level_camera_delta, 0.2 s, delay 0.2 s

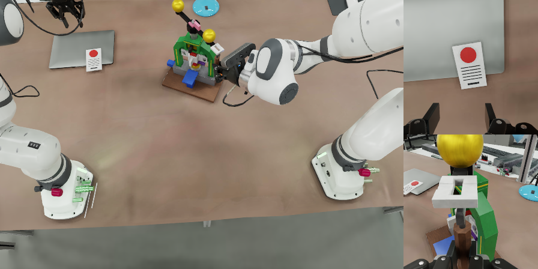R 52 828 655, -52 50 69, 79 -1 61, 18. L -537 838 876, 1 99 -17, 100 -1 0, 56. Camera 1057, -1 91 41, 100 1 0

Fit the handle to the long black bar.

R499488500501499499482 L500500500500500500501
